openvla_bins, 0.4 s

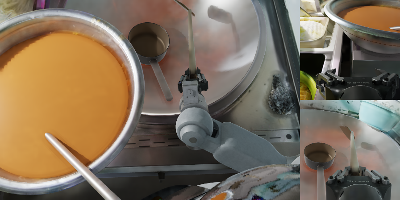R 146 -104 961, 12 -59 79, 98 -6 -20, 25. L -441 286 777, 0 -53 85, 100 -4 -2, 102. Camera 952, 0 -38 -93

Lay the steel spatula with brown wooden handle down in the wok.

128 129 150 121 129 125 0 128 128 128 128 128 128 255
